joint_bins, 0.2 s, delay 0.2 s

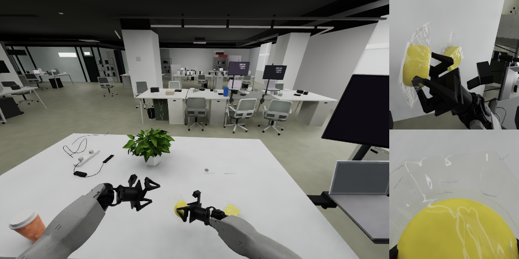R joints -31 -23 62 74 -68 -11 13, 621 118 137, 45 84 -31, 64 -55 -54, 71. L joints 9 48 -14 -99 139 45 -35, 593 249 289, 44 -73 -52, 23 -47 85, 89. Torso joints -194. Base. Camera 147 59 864, 89 0 -45, 0 -100 1

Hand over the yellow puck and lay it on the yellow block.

135 128 117 123 113 135 150 85 123 107 140 126 128 121 111 255 129 128 128 128
